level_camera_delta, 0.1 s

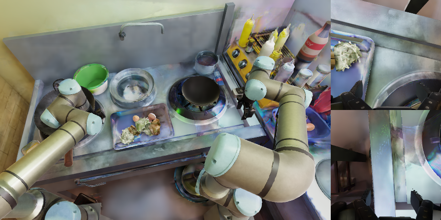R 377 862 564, -4 99 -13, -12 12 99, 68. L -399 892 517, 0 100 0, -91 0 -41, 88. Camera 1085, -2 83 56, 100 2 0

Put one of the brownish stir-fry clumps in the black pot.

R421500504495499502501 L499500499500500500499
